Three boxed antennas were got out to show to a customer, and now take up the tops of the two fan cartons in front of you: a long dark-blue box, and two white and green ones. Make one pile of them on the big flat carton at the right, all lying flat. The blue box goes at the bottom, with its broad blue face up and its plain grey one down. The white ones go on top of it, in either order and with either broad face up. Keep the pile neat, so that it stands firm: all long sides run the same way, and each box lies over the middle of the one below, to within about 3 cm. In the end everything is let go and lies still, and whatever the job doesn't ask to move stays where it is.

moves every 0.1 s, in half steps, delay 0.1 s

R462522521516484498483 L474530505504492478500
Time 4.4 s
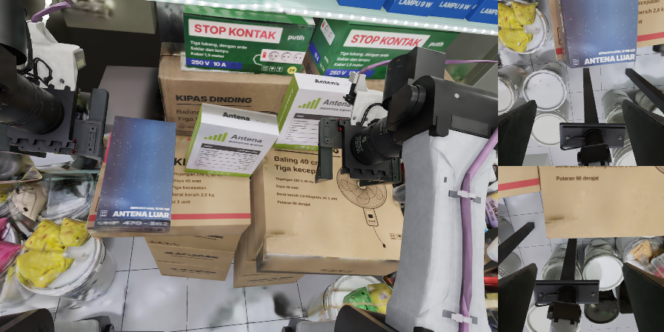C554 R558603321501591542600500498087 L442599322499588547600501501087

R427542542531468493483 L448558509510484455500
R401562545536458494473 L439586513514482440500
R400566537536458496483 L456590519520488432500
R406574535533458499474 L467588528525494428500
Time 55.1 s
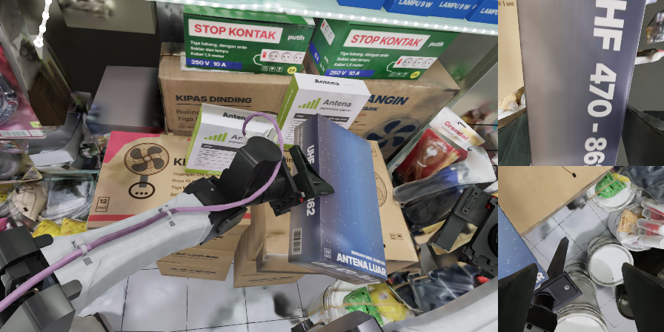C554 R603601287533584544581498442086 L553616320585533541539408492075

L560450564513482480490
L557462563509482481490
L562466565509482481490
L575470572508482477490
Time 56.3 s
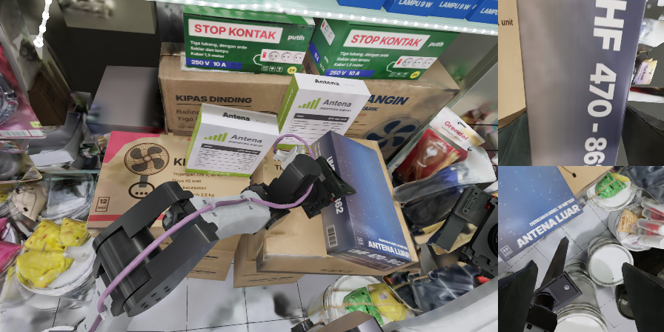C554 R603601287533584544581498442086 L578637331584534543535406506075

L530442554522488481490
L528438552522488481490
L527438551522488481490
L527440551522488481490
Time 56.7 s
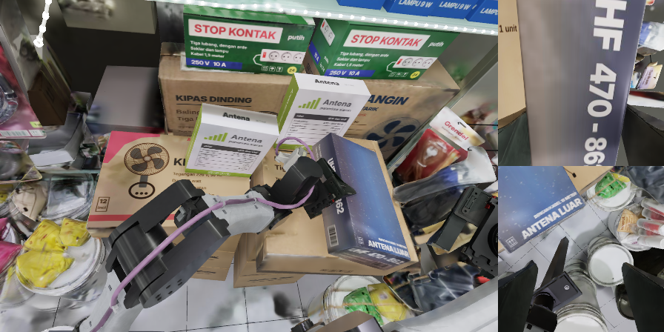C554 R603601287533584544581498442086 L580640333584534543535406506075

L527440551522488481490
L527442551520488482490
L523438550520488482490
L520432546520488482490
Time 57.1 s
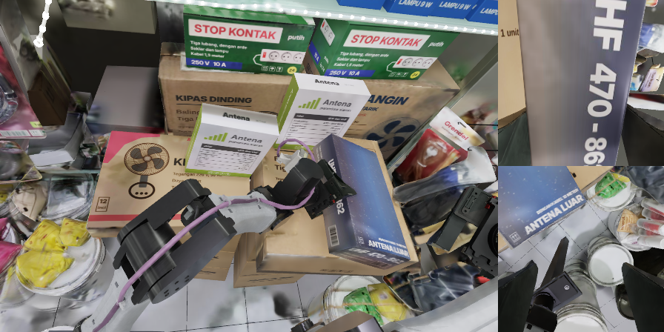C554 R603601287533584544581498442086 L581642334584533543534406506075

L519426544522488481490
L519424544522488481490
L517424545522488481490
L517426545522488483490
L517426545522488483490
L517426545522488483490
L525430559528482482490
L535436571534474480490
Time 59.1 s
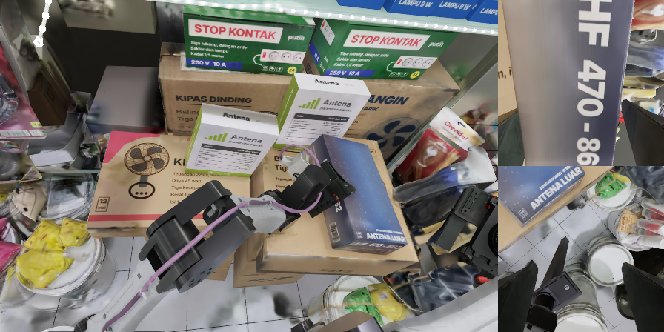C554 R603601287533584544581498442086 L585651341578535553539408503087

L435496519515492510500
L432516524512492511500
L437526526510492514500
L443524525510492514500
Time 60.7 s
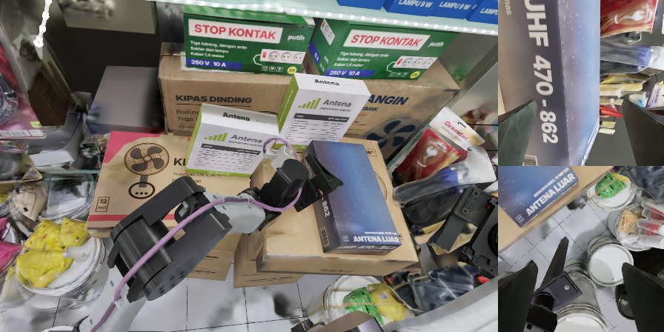C554 R603601287533584544581498442086 L574644341578529556536407498087

L466562514502494520500
L466562514502494520500
L466562514502494520500
L466562514502494520500
L470554513501494516500
L482542509501496512500
L489532505500496508500
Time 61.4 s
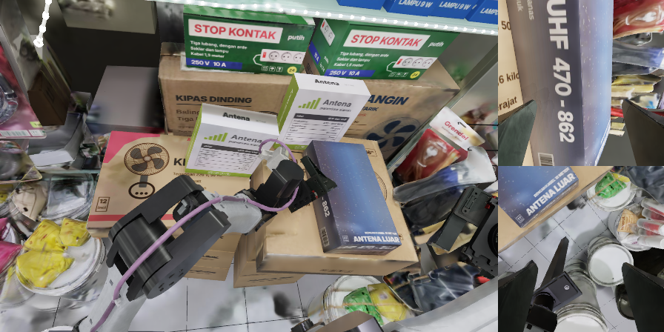C554 R603601287533584544581498442086 L571648342576532556540409497087

L493526504500496506500
L493526504498496507500
L495524504498496507500
L495524505500496506500
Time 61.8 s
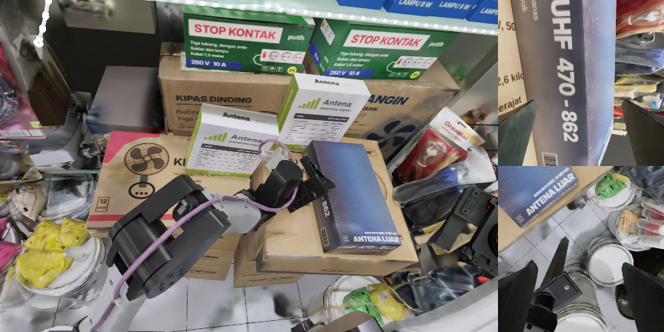C554 R603601287533584544581498442086 L570649342576533556541409497087

L495522505499496504500
L495522505499496504500
L495522505499496504500
L495522505499496504500
L495520505499496504500
L495520505
L497520503
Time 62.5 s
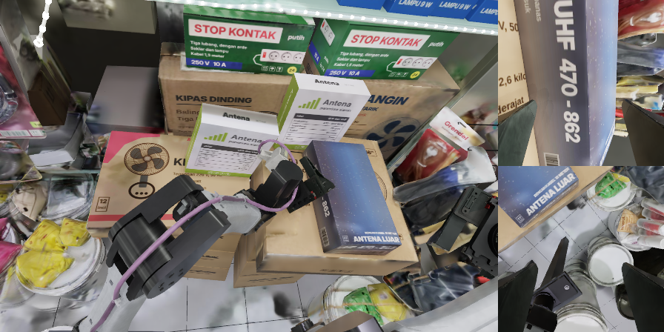C554 R603601287533584544581498442086 L570649342575533557542409497087

L497520503
L498520501
L498520501
L498518501
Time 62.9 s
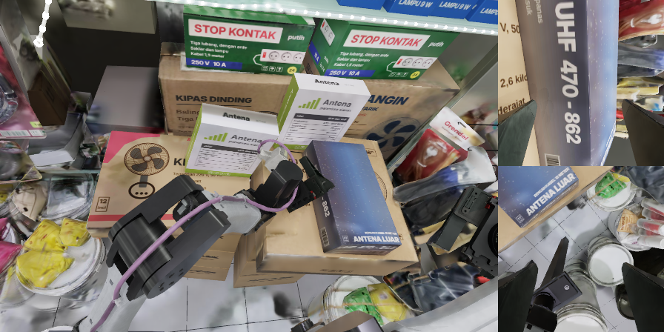C554 R603601287533584544581498442086 L570649342575533557542409497087

L500518500
L500518500
L471484494478494502500
L443450489458488499500
L414398491454482490500
L408346497460480478500
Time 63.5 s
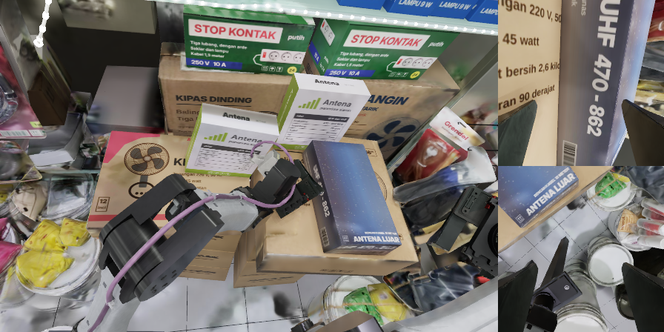C554 R603601287533584544581498442086 L562653341568550554551415514087

L403346496461482474500
L402370491457484475500
L400386493455484475500
L401384497457484473500
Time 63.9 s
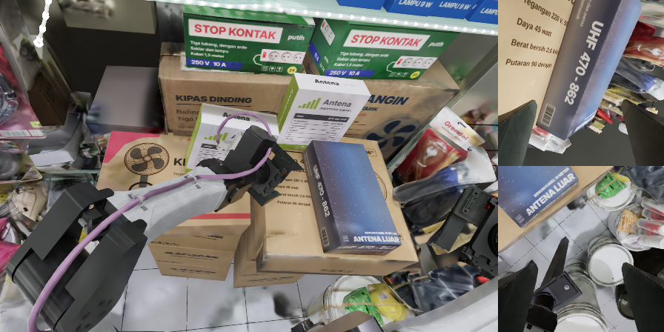C554 R603601287533584544581498442086 L542637341562560550545420541087

L404372507462484469500
L403366511465486466500
L400374514465486464500
L398384515465486464500
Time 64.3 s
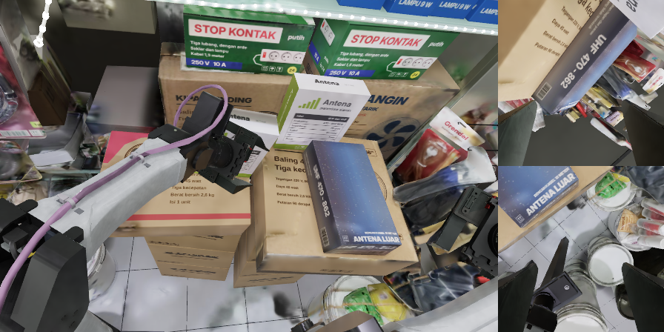C554 R603601287533584544581498442086 L521627343559570541532433567087

L398398521464488462500
L398406527466488460500
L399434541465490456500
L400464551462492455500
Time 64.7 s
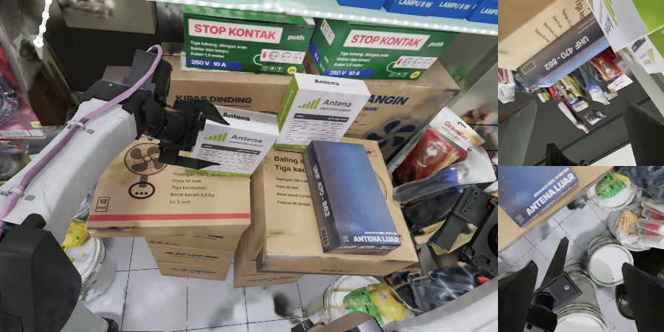C554 R603601287533584544581498442086 L498616348563570533512449585087

L410490563463496450500
L417502572468498447500
L438522580471502442500
L454538586474504439500
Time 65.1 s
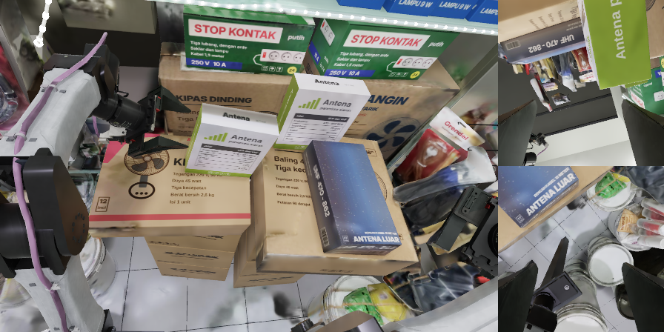C554 R603601287533584544581498442086 L479620359574564521495474596087

L489550584479508435500
L512554578481510433500
L519520553494508450500
L515488531507504467500
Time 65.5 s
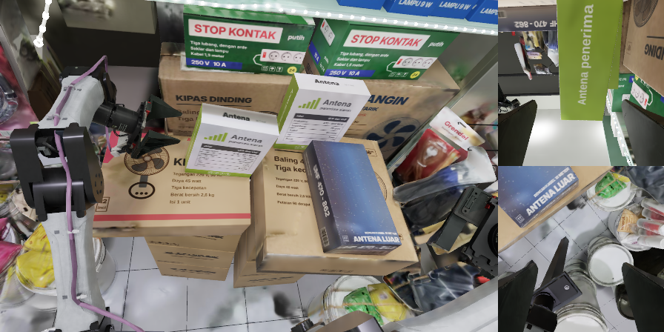C554 R603601287533584544581498442086 L474636371590544507493498600087

L512458513515500481500
L511450509515500485500
L510460507509500489500
L510462505507500490500
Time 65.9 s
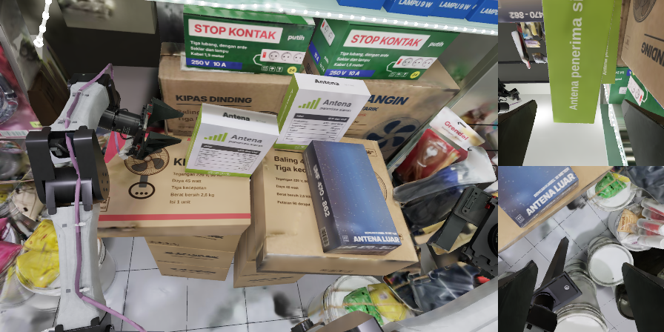C554 R603601287533584544581498442086 L475637374593537507494496600087

L510468505505500490500
L510470505504498491500
L508472506504498491500
L508474506504498491500
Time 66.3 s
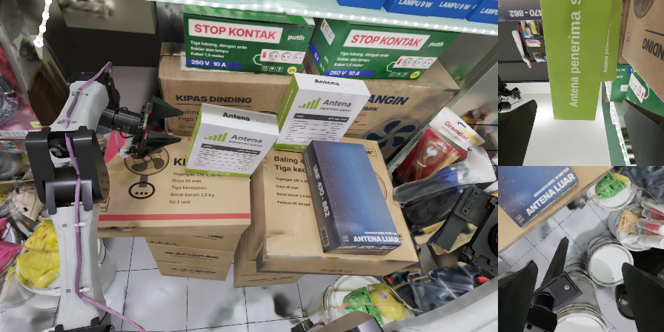C554 R603601287533584544581498442086 L475636374593537507494495600087

L509472504502498491500
L509472504502500491500
L509472504502500491500
L510474505504500491500
L510478505502498491500
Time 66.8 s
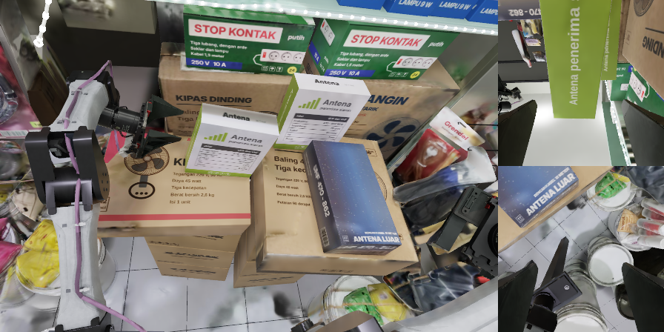C554 R603601287533584544581498442086 L475635374593537508494495600087

L510480505502498491500
L509480504502498491500
L509478502499498490500
L509476502497498490500
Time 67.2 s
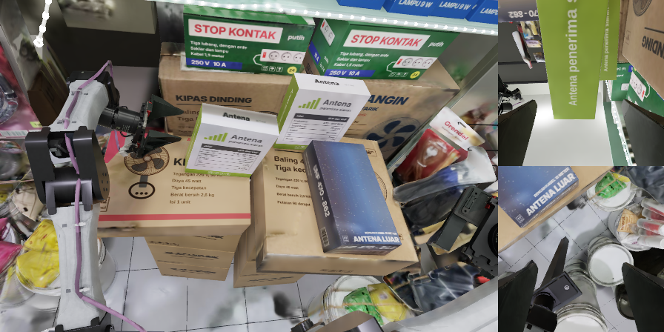C554 R603601287533584544581498442086 L475636374593537508494493600087

L511474501499498490500
L509474504500498492500
L509474504500498492500
L509474504500498492500
L509474504500498492500
L509474504500498492500
L520466498499498490500
L531458493499496488500
L550460492497496488500
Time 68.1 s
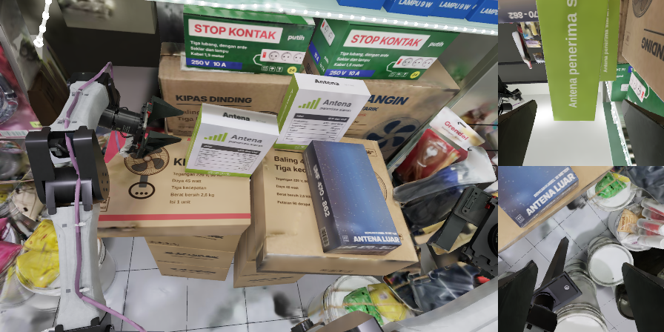C554 R603601287533584544581498442086 L475637374593536508494493600087

L569452493497498488500
L580456496495498489500
L580468496491498490500
L576480497485496490500
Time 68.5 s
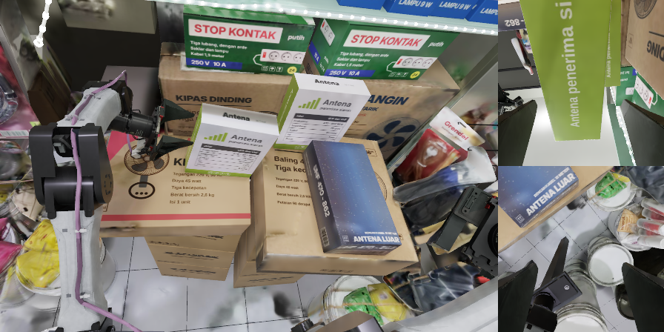C554 R603601287533584544581498442086 L484639374593536511494488599087

L574484497483496492500
L567482495483498492500
L561478495484498494500
L547474497488498495500
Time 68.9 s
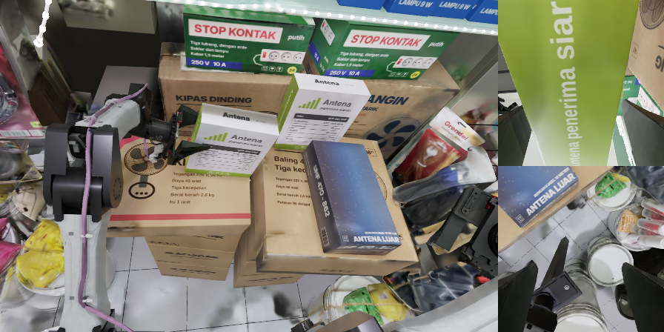C554 R603601287533584544581498442086 L494643375593536510493490599087

L536470496491498496500
L527466494493498496500
L521464494495500495500
L517460493496500495480
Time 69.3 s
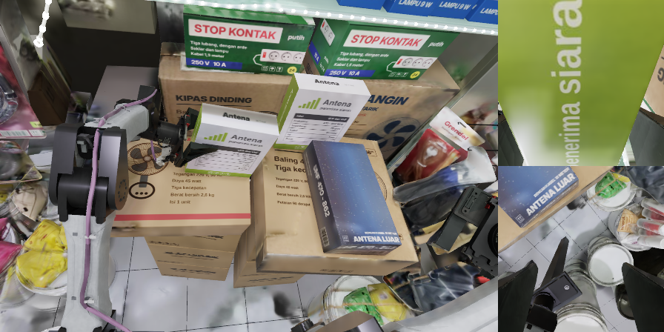C554 R603601287533584544581498442086 L498645375593536510492494599087

L517460493498500494480
L515460494498502494488
L514460492
L515460494
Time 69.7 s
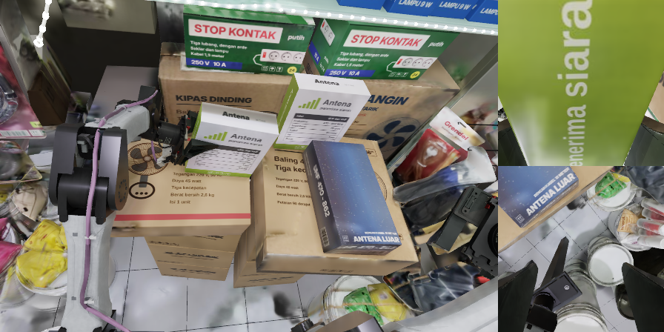C554 R603601287533584544581498442086 L498645375593536510491495599067

L515458496
L515458496503502495460
L515458496503502495460
L515458496503502495460
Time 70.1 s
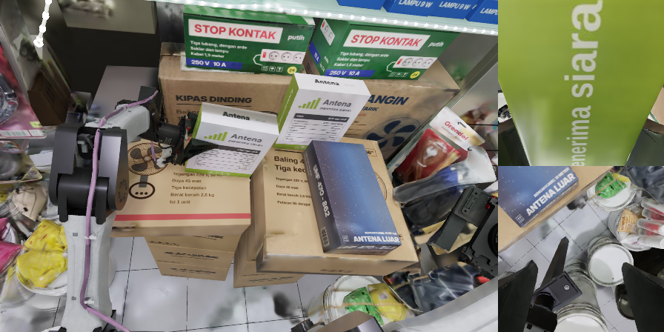C554 R603601287533584544581498442086 L498645375593537510491496600063

L515458496503502495460
L515458496503502495460
L515458496503502495460
L516428491507504488490
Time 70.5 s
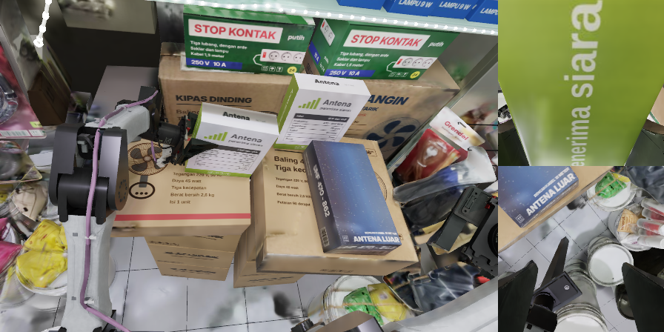C554 R603601287533584544581498442086 L498645375592537510491496600061

L518400489511508480490
L518374482512510478490
L518346476516510475490
L515348481518510474490
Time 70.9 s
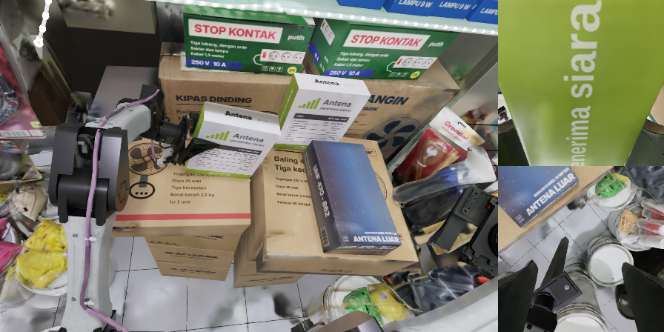C554 R603601287533584544581498442086 L499644375592539509490498600061

L517330479521510473490
L513350482519510474490
L515338479518510474490
L513350482518512474490
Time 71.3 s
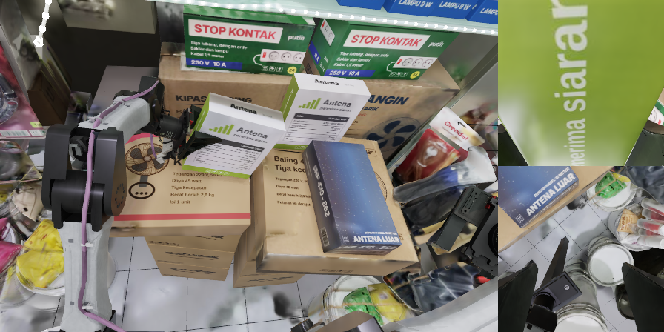C554 R603601287533584544581498442086 L500636373592539510490498599061

L512364484519512474490
L511376487523510473490
L510386485521510473490
L509390481518510474490
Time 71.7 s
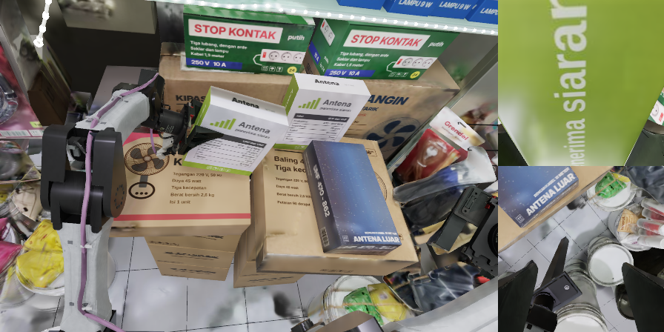C554 R603601287533584544581498442086 L501632374592538510490497599061

L510394476514512475490
L510398478514512475490
L509398481516512475490
L510398483519512474490
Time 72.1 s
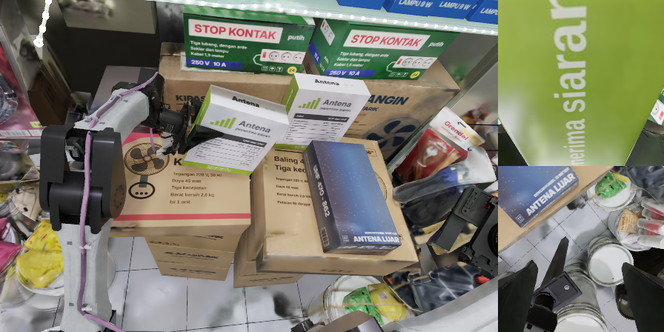C554 R603601287533584544581498442086 L501631373592539510490498599061

L510398483519512474490
L505360459522512475490
L498324436526512474490
L504300403546518479490
L511292380565524481490
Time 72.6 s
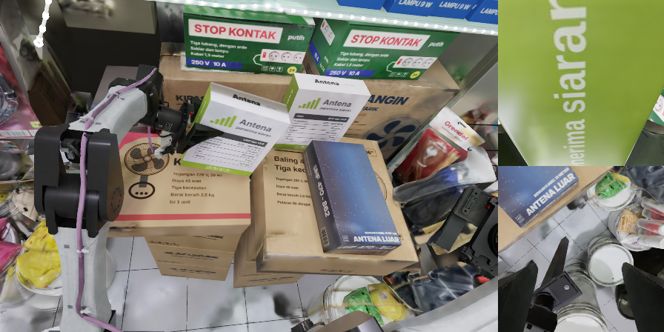C554 R603601287533584544581498442086 L501625370591539510490498599061

L533318368577532484490
L551352367580536488490
L577390378580538490490
L589414389578536490490
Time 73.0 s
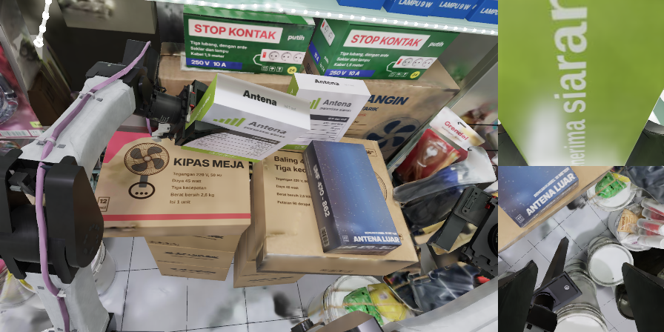C554 R603601287533584544581498442086 L505604354592537514501464593061

L600430405574534491490
L606440413571530492490
L618452431573528492490
L623462442571524492490
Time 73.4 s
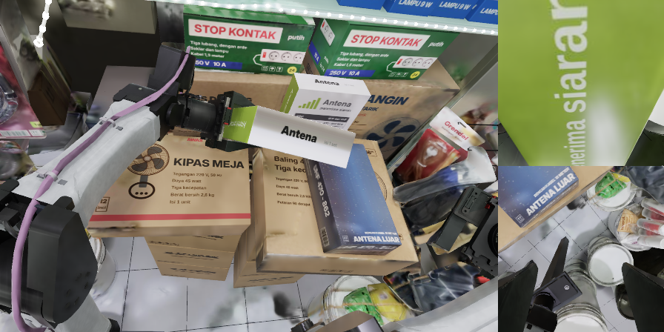C554 R603601287533584544581498442086 L524599343594532513514430570061

L625474458568520491490
L625482472566516491490
L626500491560512493490
L629522509557510494490
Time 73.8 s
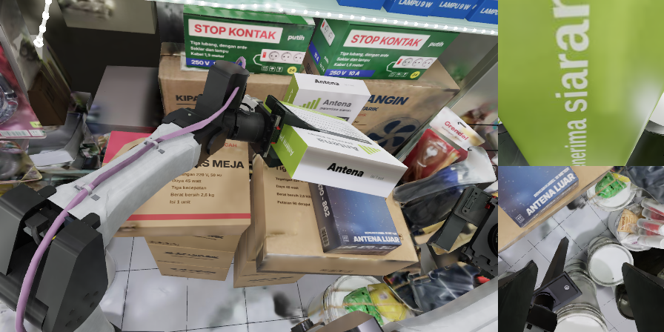C554 R603601287533584544581498442086 L544596336596525513517411542061

L630526525555506495490
L630510532560504491490
L626492533561504487490
L623484531562504482490
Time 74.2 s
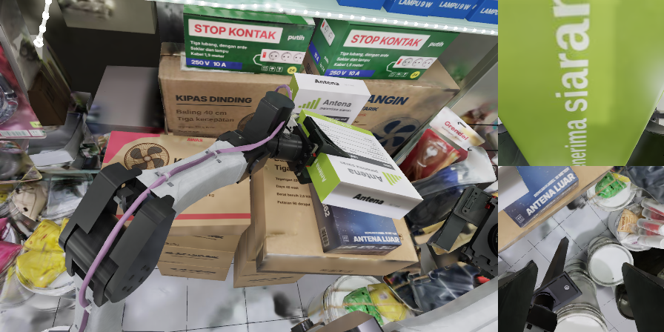C554 R603601287533584544581498442086 L568612336596525511522405521061

L601492527547502482490
L582506526533500484490
L548488522523500487490
L527460521519500488490
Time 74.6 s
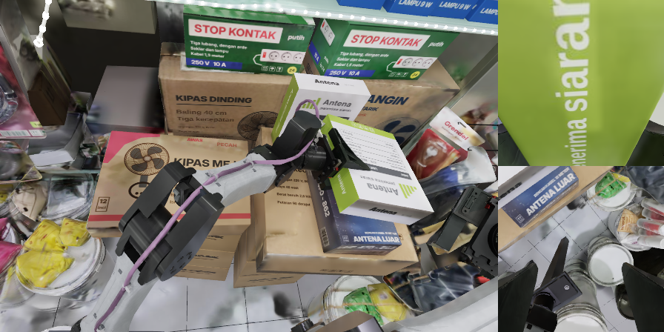C554 R603601287533584544581498442086 L583623338597522512521402507061

L513428517521500486490
L510408514524500481490
L510408512524502481490
L509412510522502481490
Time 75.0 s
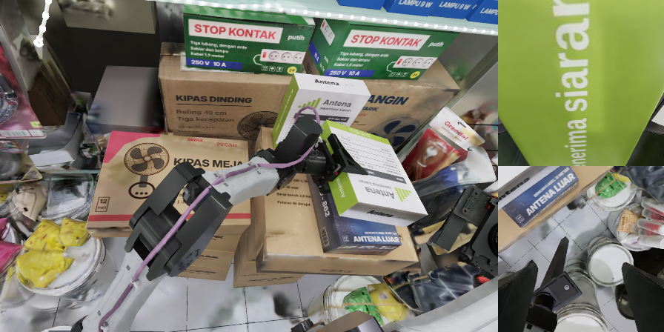C554 R603601287533584544581498442086 L585627339596524513523403508061

L509414510522502481490
L509414510522502481490
L512430511522502483490
L512446513522502483490
L514462513521502486490
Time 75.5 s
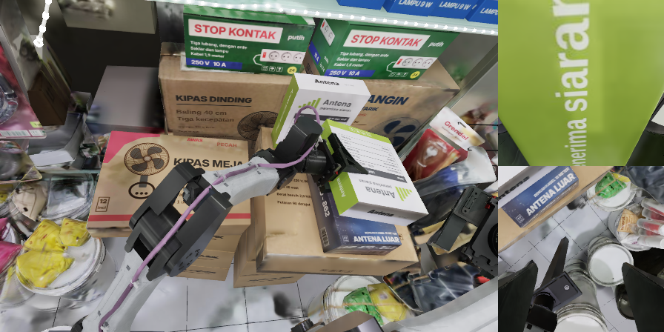C554 R603601287533584544581498442086 L585627339596523514522403506061

L514482513519502488490
L514498513516502491490
L513506511516502491490
L513510509514502492490
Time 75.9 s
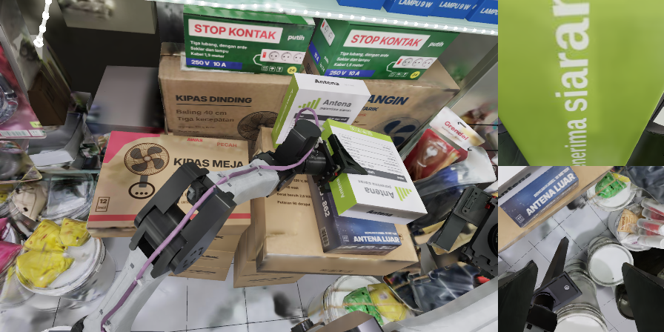C554 R603601287533584544581498442086 L586630341597520514520402503061

L512512507514502492490
L510506505512500505514
L510500505509500516512
L508490506507500523523
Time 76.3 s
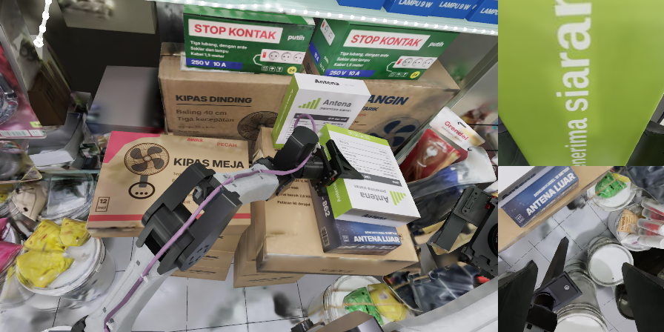C554 R603601287533584544581498442086 L586636341596524515524403503067

L513468509512500521512
L496460507516500518509
L477464507515500516500
L459462508515500515500
